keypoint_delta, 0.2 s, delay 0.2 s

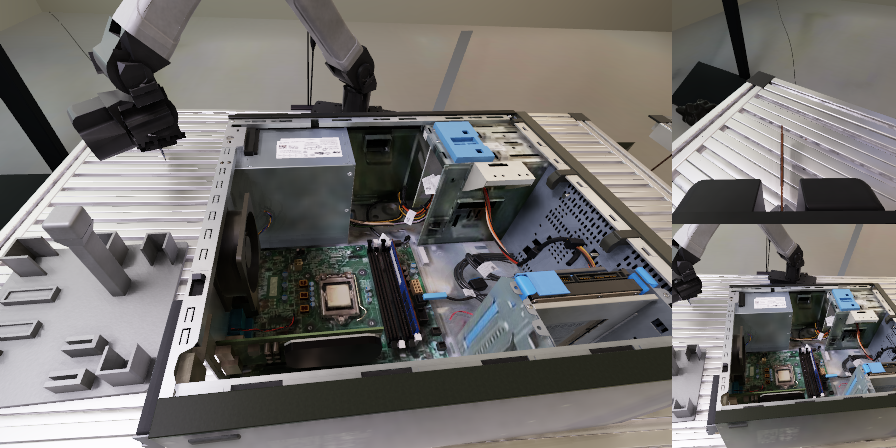R -333 352 537, -53 45 72, 82 3 58, 2. Camera 382, 3 73 69, 100 -5 0

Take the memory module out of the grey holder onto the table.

R503518502506500506499498501
